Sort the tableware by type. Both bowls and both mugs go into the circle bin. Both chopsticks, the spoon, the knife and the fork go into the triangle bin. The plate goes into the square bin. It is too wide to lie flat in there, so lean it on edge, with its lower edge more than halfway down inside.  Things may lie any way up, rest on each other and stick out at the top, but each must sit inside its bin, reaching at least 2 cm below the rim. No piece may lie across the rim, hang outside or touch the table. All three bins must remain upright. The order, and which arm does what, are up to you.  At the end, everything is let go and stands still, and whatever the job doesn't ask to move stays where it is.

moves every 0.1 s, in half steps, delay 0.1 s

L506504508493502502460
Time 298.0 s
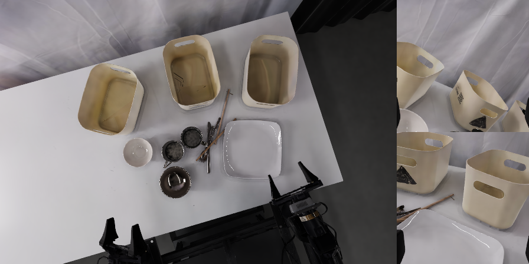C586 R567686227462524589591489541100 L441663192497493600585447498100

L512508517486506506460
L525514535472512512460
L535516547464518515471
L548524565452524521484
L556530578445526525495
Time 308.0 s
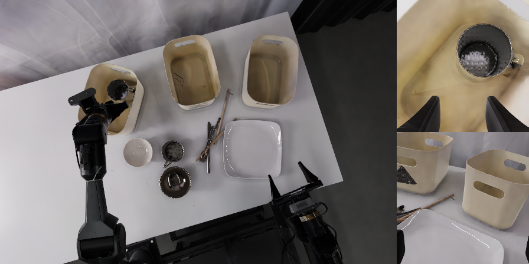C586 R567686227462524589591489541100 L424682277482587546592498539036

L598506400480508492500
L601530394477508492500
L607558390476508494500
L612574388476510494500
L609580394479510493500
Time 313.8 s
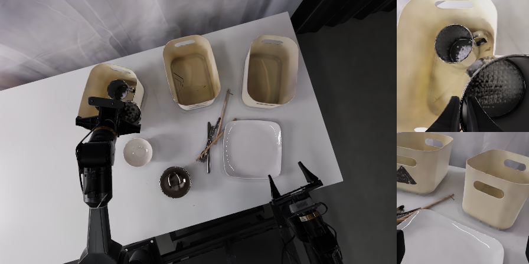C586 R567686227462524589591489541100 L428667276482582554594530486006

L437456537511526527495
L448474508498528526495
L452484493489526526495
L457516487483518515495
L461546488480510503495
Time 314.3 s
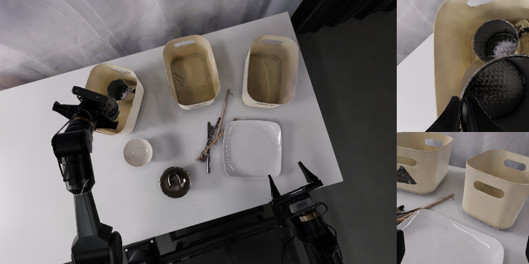C586 R567686227462524589591489541100 L413671278477583550584543468006

L469588501483494486495
L478620512484484474495
L489624517489476468495
L498614520493472466495
L506574520499478475495
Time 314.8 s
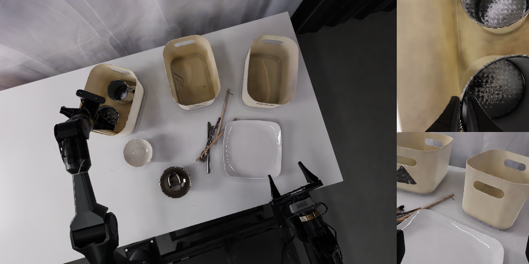C586 R567686227462524589591489541100 L406701276485594532592525471006

L506542517504482482495
L509508520507490490495
L510494521507494493495
L513492521507498496495
L515492517507500496495
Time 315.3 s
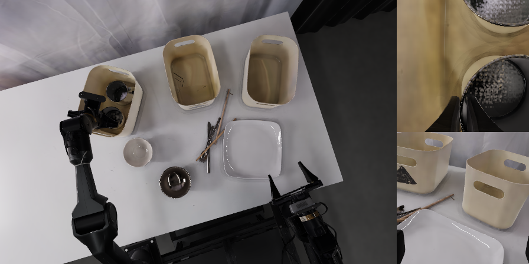C586 R567686227462524589591489541100 L405709277488595529596519478006

L516492512504500496514
L516490512504500496511
L516490512504500496508
L517476514508500497500
L515468514508500497500
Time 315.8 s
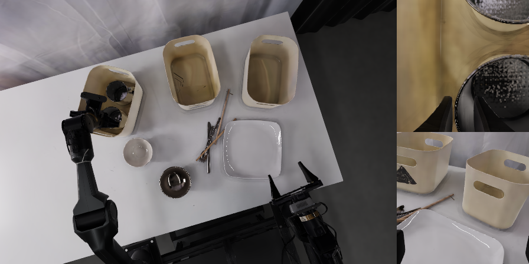C586 R567686227462524589591489541100 L405713277489596528596517478017

L510472510507500498500
L507476507506500500500
L506484503
L504492501
hold
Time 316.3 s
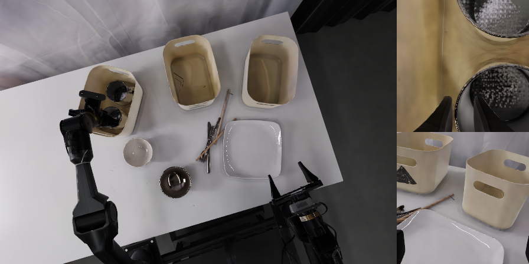C586 R567686227462524589591489541100 L406709279490595531596517479017

hold
hold
L508466486501504501500
L518430473504506501500
L542402447503514503500
L562392426500520503500
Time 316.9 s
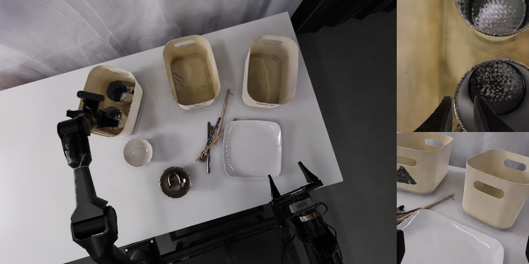C586 R567686227462524589591489541100 L408699275489594534596519478017

L573404415497524503500
L575414409497526503500
L566450419496524504520
L558480431494520503520
L558520431492520503510
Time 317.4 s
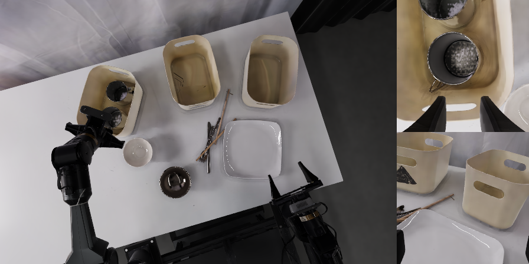C586 R567686227462524589591489541100 L423680259493593536591521464036

L559544429490522504500
L570574415492528506500
L578594403493534510500
L579602402496536510500
L575602409499534510500
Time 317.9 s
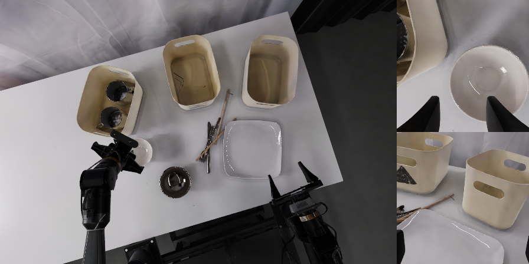C586 R567686227462524589591489541100 L439694240497595530582519447036

L558582431502528507500
L545564449503524506500
L523536475504514504500
L508518491504508504500
L499508499502504504500
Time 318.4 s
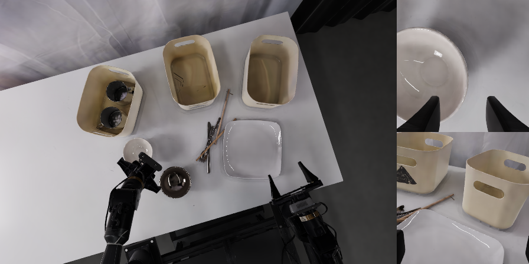C586 R567686227462524589591489541100 L448704229499595531574521436036

L496506499
L496506499
L496508499
L497506497
L497506497
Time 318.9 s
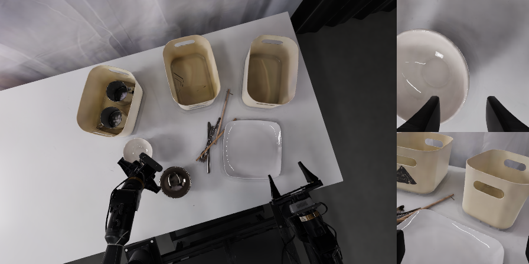C586 R567686227462524589591489541100 L448705229499595532573523436036

L499506499
hold
hold
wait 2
L500542506501504499500
L500580511504506496500
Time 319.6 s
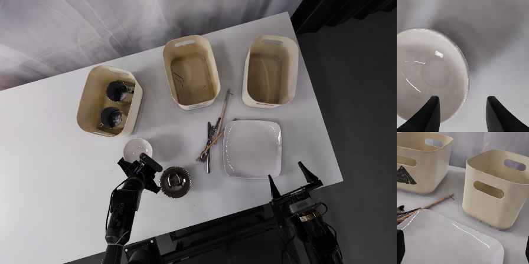C586 R567686227462524589591489541100 L448706230498595532573523435036

L500586517503504497500
L502570521
L499540521
L499524516
L499512510
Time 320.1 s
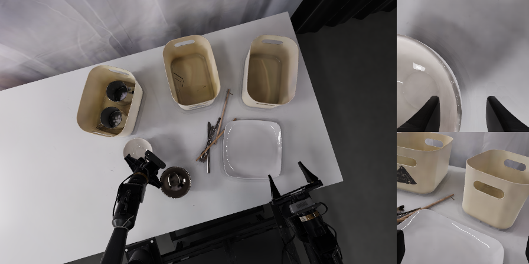C586 R567686227462524589591489541100 L449720232500595533570523433036

L499504507
L499502504501498499464
L499500504501498499464
L499500504500498497479
hold
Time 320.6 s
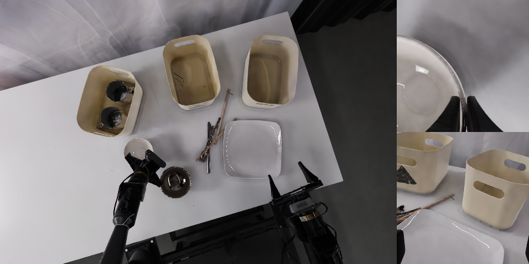C586 R567686227462524589591489541100 L449720233500594534571524433005

hold
hold
hold
hold
hold
